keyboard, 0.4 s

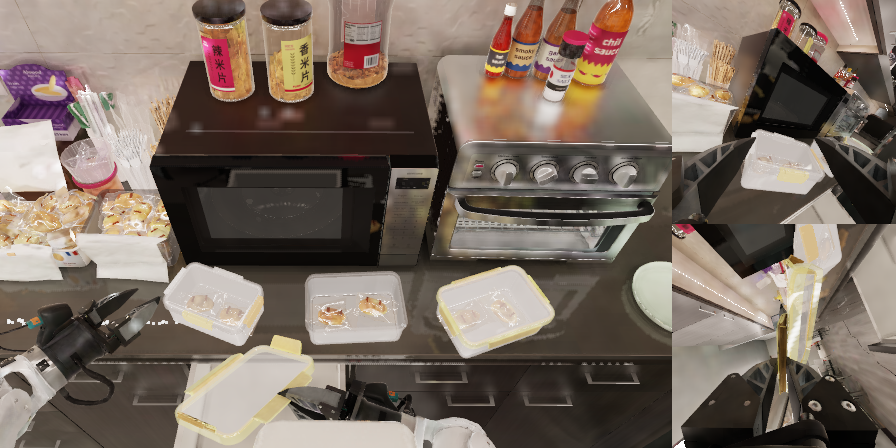R -63 684 263, -94 -8 33, -19 93 -31, 5. L -326 699 443, 59 10 80, 75 -44 -49, 74. Camera 854, 1 75 66, 100 -1 0

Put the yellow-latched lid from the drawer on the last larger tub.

R> d24 r16 w27 i8 e9 x5 L> d25 s3 i1 x1
